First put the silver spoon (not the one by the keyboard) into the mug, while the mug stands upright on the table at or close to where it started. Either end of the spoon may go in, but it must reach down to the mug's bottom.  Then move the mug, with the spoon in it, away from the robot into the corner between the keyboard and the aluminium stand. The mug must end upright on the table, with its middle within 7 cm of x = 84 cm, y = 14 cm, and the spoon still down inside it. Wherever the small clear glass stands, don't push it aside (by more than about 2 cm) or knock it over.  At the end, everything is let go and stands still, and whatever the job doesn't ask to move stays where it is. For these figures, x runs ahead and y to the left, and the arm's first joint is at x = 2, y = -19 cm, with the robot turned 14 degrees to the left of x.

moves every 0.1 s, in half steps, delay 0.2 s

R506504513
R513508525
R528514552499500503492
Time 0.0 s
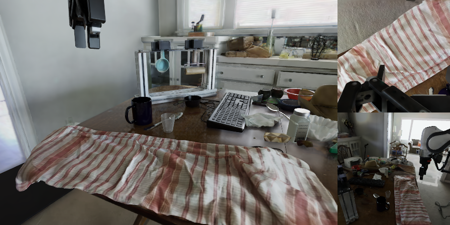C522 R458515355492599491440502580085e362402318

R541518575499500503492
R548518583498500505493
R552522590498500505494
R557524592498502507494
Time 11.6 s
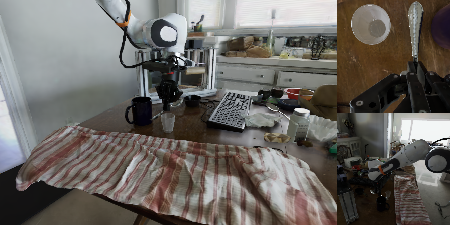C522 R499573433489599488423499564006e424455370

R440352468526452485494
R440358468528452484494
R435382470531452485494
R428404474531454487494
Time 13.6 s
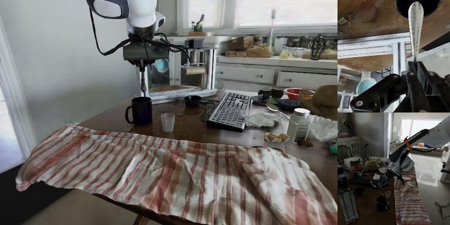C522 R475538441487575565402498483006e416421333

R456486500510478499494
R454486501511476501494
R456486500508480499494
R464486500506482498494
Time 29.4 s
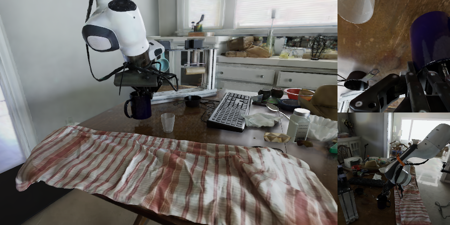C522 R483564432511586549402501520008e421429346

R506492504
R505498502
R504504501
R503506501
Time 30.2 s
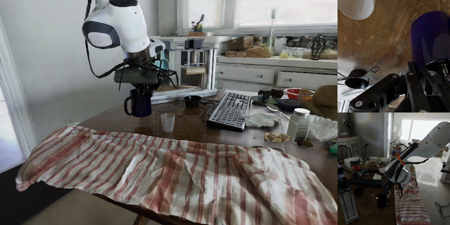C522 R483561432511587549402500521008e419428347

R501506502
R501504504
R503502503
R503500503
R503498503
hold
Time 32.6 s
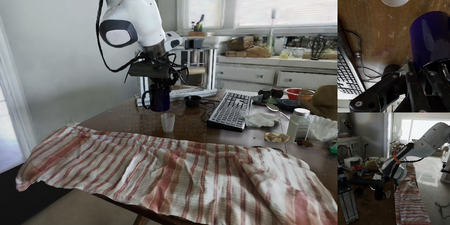C522 R503557432523586545410501544008e419431353

R596488520501532502493
R600496525501534502493
R589502526499530503493
R584518541498528501493
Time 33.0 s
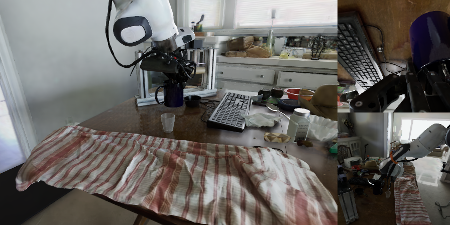C522 R517554433530586541419500559008e419435359

R579532551498526501493
R569536552498524501493
R564546556498522501493
R558548552497518499493
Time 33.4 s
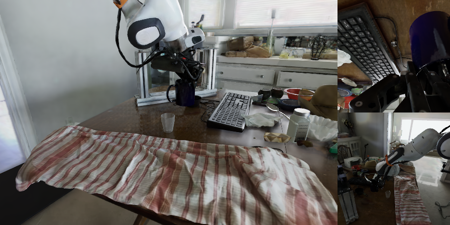C522 R528556437535587536429499570008e420443366

R549540544499514498493
R540538537499510498493
R533532529497508499493
R529528524497506499493
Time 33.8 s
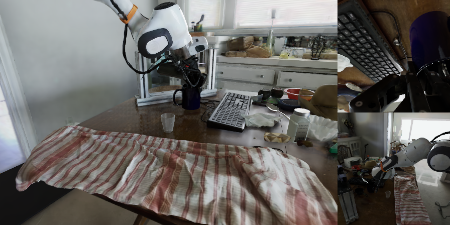C522 R534563443538587533436499577008e421455373

R523516517
R515514514
R511512509
R509510507
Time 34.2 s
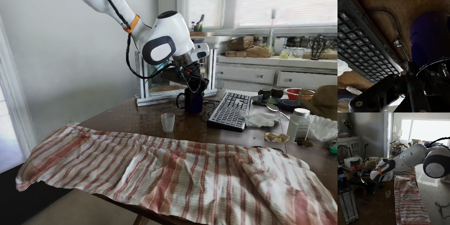C522 R537568446539586532439499579008e423462376

R508510506
R508510506
R508508504
R508508504
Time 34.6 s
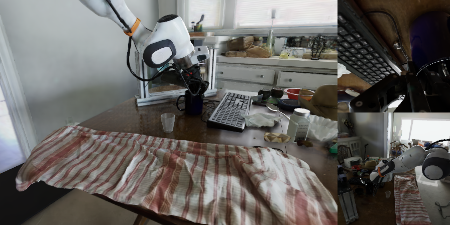C522 R537570446539587531439499579008e423464376

R508506504
R507506502
R507506502
R506506500
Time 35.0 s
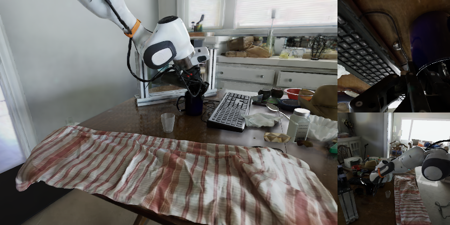C522 R537571447539586532439499579008e423465376

R506506500
R506506500
R506506500
R502506499
R500506500
R497506499
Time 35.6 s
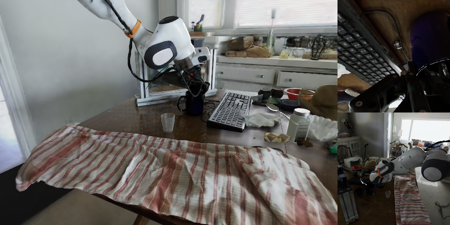C522 R538571447539586531439499579008e423466376

R497506499
R497506499
R497506499
R497504499500500500526
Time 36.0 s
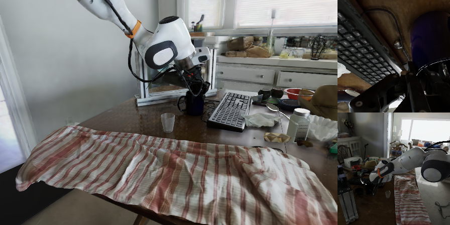C522 R538571447540586531439500579008e423466377

R497502499500500500526
R495494498500500500525
R494480496500500500516
R491454493500500500507
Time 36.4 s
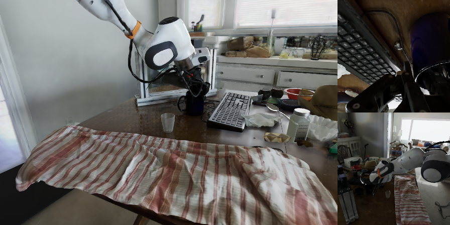C522 R538572447539587531439500579022e423467377

R485432488
R475404481
R461384473
R448372465
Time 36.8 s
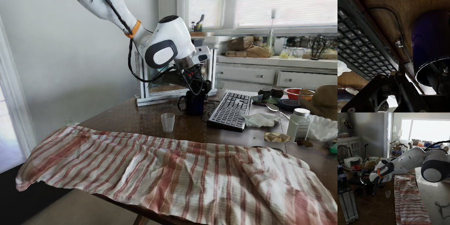C522 R539569447541586531438501579033e422465377

R436366456
R434386457500500506500
R435410459499500509500
R443444465499500509500
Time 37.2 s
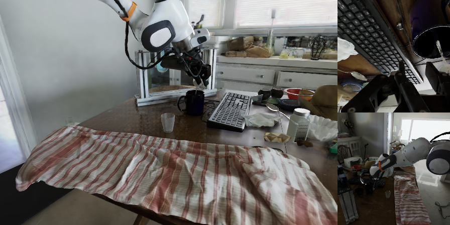C522 R537551445542585531439502579033e418452375

R454470471498500507500
R462484477
R469490483
R472488486
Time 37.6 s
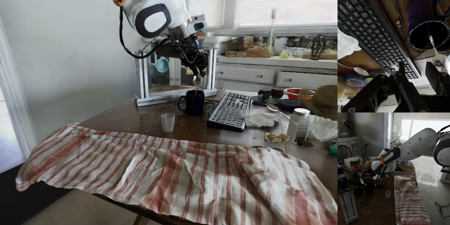C522 R534545443541586531439501579033e415444373

R475486488
R477484489
R482490489
R487498492
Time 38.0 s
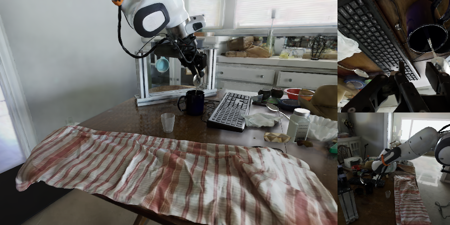C522 R532544442540586531439500579033e414442372

R492504494
R497506499
R503506503
R504502505
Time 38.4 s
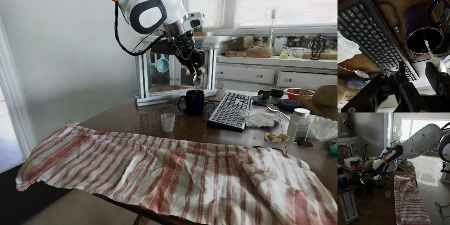C522 R530543440539587530439500579033e413440371

R506502506
R506502506
R506502506
R508500504
R508500504
R508500504
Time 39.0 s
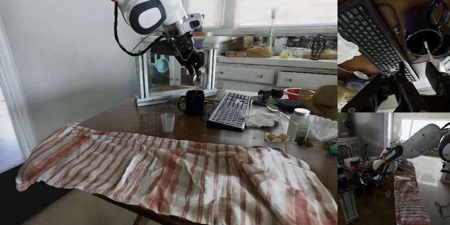C522 R529544440539587530439500579033e413440371

R508500504
R507502502
R507502502
R506504500
R504504501
hold
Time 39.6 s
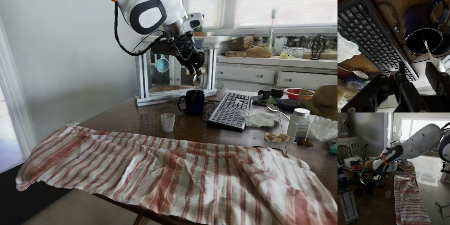C522 R530544441539587530439500579033e413440371

hold
hold
hold
hold
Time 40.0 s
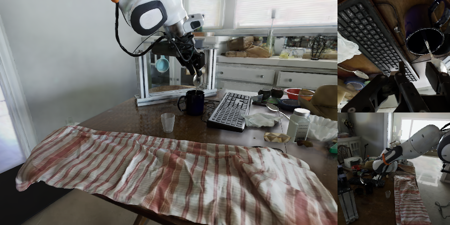C522 R530544441539587530439500579033e414441371

hold
hold
hold
hold
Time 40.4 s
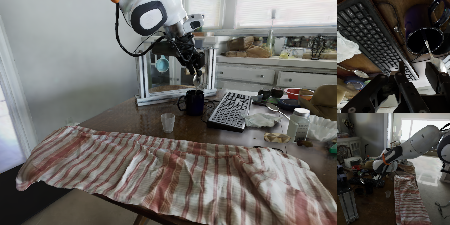C522 R530544441539587530439500579033e414441371

hold
hold
hold
hold
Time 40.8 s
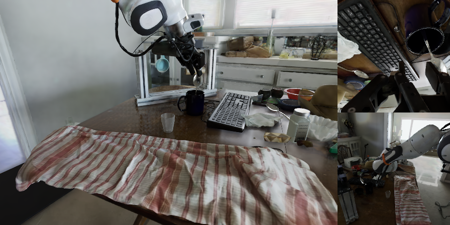C522 R530544441539587530439500579033e414441371

hold
hold
hold
hold
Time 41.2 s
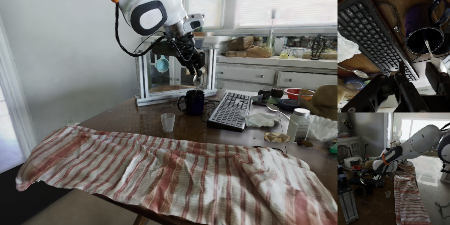C522 R530544441539587530439500579033e414441371

done
